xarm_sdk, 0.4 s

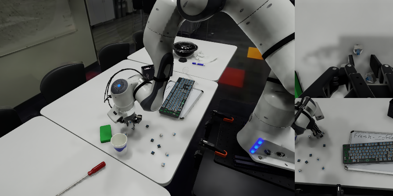R 571 55 15, 13 -30 -94, -90 -44 1, 34. Camera 154 567 689, 41 -68 -60, -87 -50 -2
arm.set_servo_cartesian([570.6, 55.4, 14.7, 179.3, -19.2, -64.0])
arm.set_gripper_position(332)

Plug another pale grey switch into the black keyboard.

arm.set_servo_cartesian([575.5, 56.2, 17.8, 180.2, -20.0, -62.2])
arm.set_gripper_position(325)
